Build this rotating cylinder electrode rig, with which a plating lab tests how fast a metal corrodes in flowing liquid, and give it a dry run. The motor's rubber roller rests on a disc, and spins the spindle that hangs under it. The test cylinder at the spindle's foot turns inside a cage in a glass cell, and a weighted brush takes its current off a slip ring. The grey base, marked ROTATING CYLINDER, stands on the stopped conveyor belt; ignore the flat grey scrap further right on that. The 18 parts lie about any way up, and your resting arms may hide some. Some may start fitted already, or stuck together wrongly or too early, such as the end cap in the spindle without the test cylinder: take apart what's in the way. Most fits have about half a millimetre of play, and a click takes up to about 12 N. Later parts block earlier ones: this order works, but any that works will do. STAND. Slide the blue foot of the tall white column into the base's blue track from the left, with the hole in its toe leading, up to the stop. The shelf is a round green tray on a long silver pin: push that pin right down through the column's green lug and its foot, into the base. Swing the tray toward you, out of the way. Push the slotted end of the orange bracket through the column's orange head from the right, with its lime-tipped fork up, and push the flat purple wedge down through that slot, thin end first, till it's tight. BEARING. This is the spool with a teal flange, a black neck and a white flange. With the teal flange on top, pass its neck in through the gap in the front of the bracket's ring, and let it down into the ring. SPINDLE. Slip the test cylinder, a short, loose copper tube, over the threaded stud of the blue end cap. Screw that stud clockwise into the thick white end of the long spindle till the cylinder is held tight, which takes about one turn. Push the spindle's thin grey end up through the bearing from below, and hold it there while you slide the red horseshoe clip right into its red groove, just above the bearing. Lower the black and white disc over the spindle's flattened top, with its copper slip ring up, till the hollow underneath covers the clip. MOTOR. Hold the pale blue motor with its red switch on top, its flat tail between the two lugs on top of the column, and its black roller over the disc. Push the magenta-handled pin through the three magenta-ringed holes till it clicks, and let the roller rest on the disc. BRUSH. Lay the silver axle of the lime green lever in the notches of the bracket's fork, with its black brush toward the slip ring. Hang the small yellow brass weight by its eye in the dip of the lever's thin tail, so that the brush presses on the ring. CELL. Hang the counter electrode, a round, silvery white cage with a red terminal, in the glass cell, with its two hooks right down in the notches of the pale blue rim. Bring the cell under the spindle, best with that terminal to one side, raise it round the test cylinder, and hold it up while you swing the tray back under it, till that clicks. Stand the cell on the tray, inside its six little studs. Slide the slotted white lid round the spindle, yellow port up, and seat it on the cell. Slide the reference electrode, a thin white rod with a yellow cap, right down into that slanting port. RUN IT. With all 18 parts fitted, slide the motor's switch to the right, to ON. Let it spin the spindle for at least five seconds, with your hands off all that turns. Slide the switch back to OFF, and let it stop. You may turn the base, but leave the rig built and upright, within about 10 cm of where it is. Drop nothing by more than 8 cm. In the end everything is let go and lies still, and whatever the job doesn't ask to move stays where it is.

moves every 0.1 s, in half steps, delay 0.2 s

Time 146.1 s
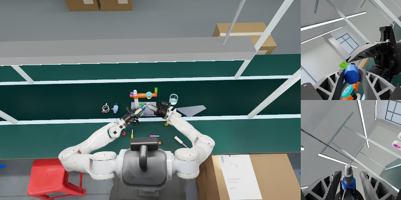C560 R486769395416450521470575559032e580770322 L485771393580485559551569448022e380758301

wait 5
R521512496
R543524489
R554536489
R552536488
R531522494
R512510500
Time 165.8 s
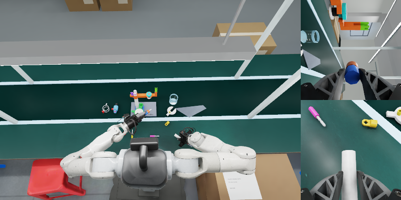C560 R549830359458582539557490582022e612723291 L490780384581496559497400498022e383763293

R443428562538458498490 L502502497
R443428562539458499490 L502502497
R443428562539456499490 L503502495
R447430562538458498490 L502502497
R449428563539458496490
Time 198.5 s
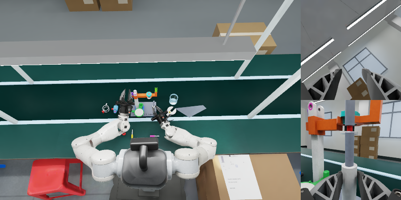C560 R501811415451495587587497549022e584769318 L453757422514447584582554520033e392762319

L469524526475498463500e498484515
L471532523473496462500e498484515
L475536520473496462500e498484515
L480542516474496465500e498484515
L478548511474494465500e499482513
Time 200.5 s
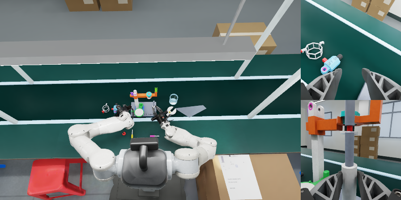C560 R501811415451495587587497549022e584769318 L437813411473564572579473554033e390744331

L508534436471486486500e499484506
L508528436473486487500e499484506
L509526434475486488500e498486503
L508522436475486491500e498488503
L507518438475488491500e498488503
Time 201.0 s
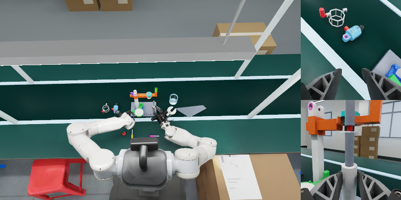C560 R501811415451495587587497549022e584769318 L439822394474584548567479571033e389740333

L508514440477490492500e498486503
L505510446481490494500e499488502
L508508449482490495500e499492502
L506506453482490495500e499492502
L505504457484492496500e499492502
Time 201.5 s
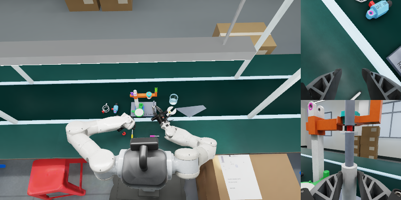C560 R501811415451495587587497549022e584769318 L441826378476593527558491581033e389737333

L503502465488494498500e499492502
L503502470489496499500e499494502
L503500474492496498500e500496500
L503500481494496499500e500498500
L501500489e500498500
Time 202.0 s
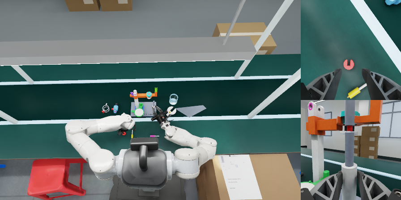C560 R501811415451495587587497549022e584769318 L442826370478596515552499585033e389735334

L500502496e500500500
hold
hold
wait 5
L500528500498502499511
L501556498498502499511
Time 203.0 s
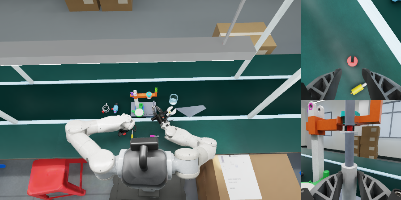C560 R501811415451495587587497549022e584769318 L442827368478597514551500586033e389736334

L497552496497500501511
L497536498500500500506
L499518502
L498506499
hold
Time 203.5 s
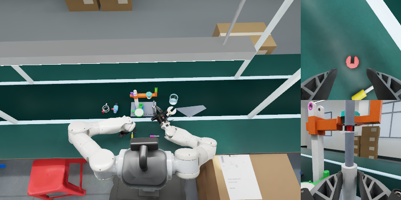C560 R501811415451495587587497549022e584769318 L442837368479597513552500585048e391740334

hold
L496522507
L491542511499504502500
L486552508
L485554510502504501500
L490532506
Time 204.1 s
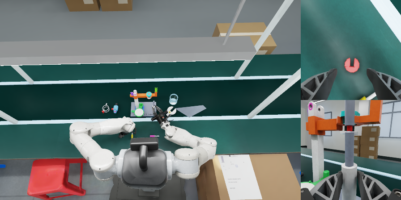C560 R501811415451495587587497549022e584769318 L441843369479597514554500584048e392742334

L496510500
hold
hold
L502504501
L502508501
L500506500
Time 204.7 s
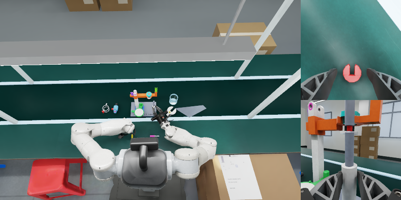C560 R501811415451495587587497549022e584769318 L440848370478597515555500583048e393745334

L500506500
L500508500
L500506500
L500500500
hold
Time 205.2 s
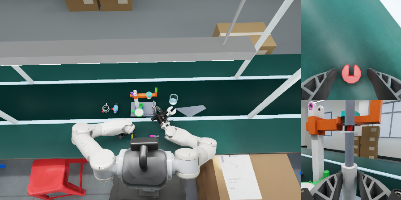C560 R501811415451495587587497549022e584769318 L440849370478597515555499583049e393746334

L500498500
L500496500
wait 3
L497498496
L497498494
L497498496498500499460
L499500497498500499460
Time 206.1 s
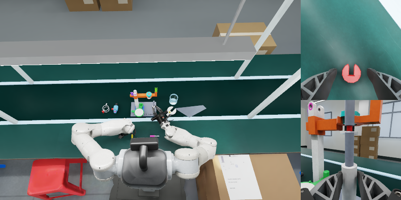C560 R501811415451495587587497549022e584769318 L440848370479597515555500583049e393745334

L500500500500500500465
L499500502500500500473
L499500502500500500473
L500500500500500500473
hold
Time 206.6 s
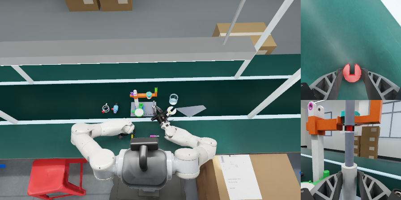C560 R501811415451495587587497549022e583770319 L440848370479597514555500583028e392744334

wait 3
R488508518 L499472502
R477518538 L501442503
R484510530 L512428516515512502490
R499502513 L520430525529524502490
R503500504 L526448523533532502490
L528464527537536502490
L529472525540536502490
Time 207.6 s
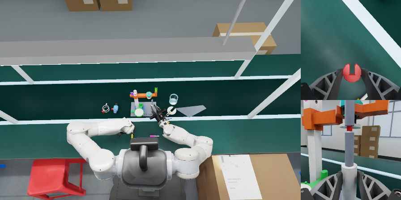C560 R498814420451496587587496549022e579772321 L442833375480592534567487573028e389738333

L527474526538536501490
L527474526537538502490
L526472528539538503490
L527474526537536502490e487510482
L526476528537536502490e486516476
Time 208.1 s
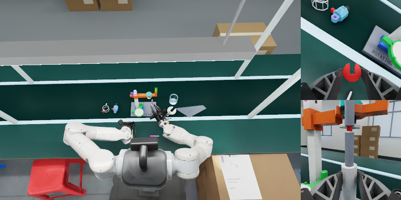C560 R498814420451495587587497549022e579772321 L449825384497571570587467537028e386736331

L525478525537536502490
L522478526539534503490
L521478528539534503490
L520478530539536503490
L519478531539536503490e491520479
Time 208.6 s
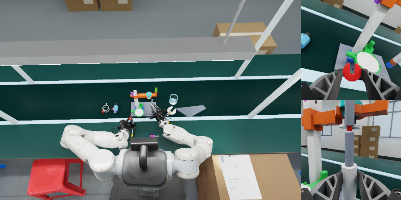C560 R498814420451495587587497549022e579772321 L457817392523541588593463493028e384738327

L518478530538534505490e493526480
L518480530538532505490
L520476534541534504490
L521476532541536504490
L518476533541534504490e515532502
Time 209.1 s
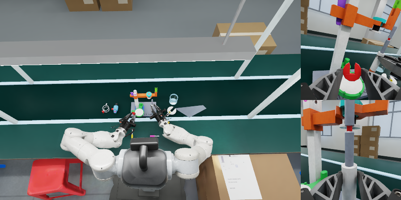C560 R498814420451495587587497549022e579772321 L464809400553509585584476451028e384743325

L516480529537530504490e514538496
L511486526530524503490
L510490519521518503490
L506492515515512502490
L501498507507506499490e501518489
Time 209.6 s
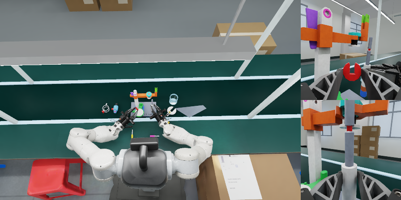C560 R498814420451495587587497549022e579772321 L469804406573487567567497426028e388749327

hold
hold
hold
hold
R496528507496498503490
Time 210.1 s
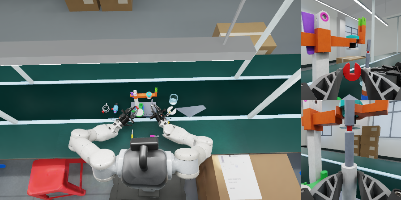C560 R498814420451495587587497549022e578772322 L470803407575485565565499424028e389751327

R491556516492498502490
R487552527493498501490
R482534533496498500490
R479512541
R478502543
R487498527
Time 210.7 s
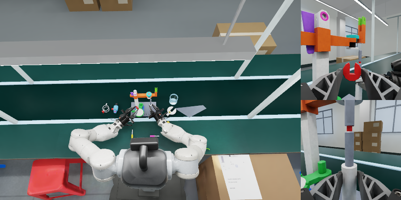C560 R494823427449499586586501551022e570775325 L470803407575485565565499424028e389751327

R498500508
R503504499
R503504499
R503504499
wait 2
R501500498
R501500498501502498490
R500494500
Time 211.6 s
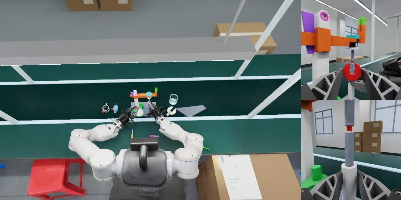C560 R492823430449499586586500551022e567775327 L470803407575485565565499424028e389751327

R497490498
R498484499
R499484502
R499488502
R501492503
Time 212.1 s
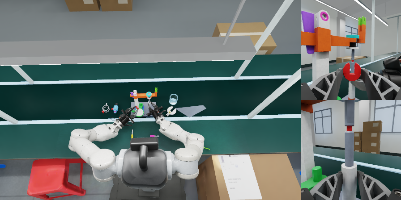C560 R492821430450499586586500550022e568775327 L470803407575485565565499424028e389751327

R503496504
R501496503
R501496503
R501496503
hold
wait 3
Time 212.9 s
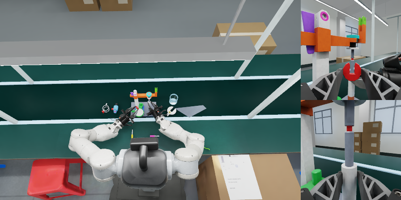C560 R492820430450498586586500550022e569774327 L470803407575485565565499424028e389751327

R500484500
R500468500
R498460499
R498460499
R498460499
R498460499
R498460499
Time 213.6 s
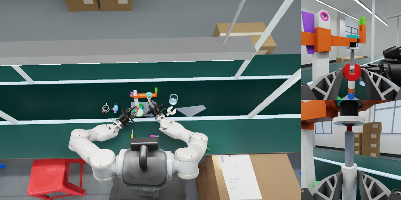C560 R492811430450499587587499550022e573772327 L470803407575485565565499424028e389751327

R498462499
R497462501
R497464501
R498472499
R498478499
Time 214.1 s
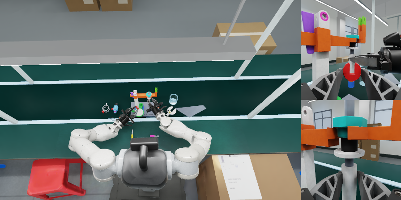C560 R492802430450499587587499550022e577769327 L470803407575485565565499424028e389751327

R498490499
R498496499
R500500500
hold
L498494487495502509490
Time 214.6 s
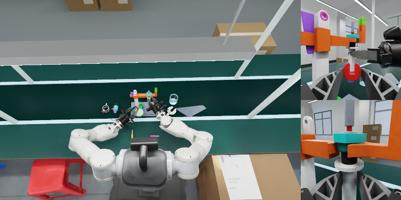C560 R492800430450498587587499550022e579767327 L470803407575485565565499424028e388749325

L496488477492504518490
L498478467489506524490
L503474458485508526490e450450450
L510464474481512535490e455442452
L518456492477514542490
L524446511478514543490
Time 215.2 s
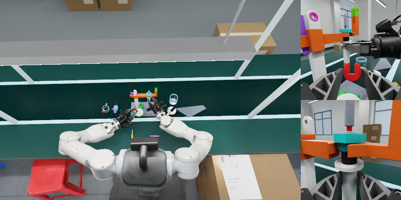C560 R492800430450498586586500550022e579767327 L468801400579515560560505420028e380739320

L525452516478516545490
L526450523479516546490
L525450525478514547490
L523454524478514547490
L520454530478514547490
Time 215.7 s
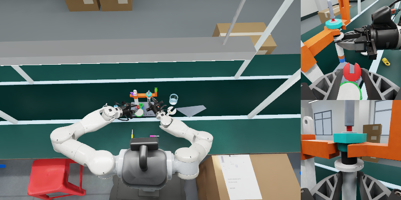C560 R492800430450498586586500550022e579767327 L473791404568560541546508411028e381724324

L519456540478514547490
L520454550478514547490
L522458576478510547490
L527460600479510546490
L529486587490504531490e666460555
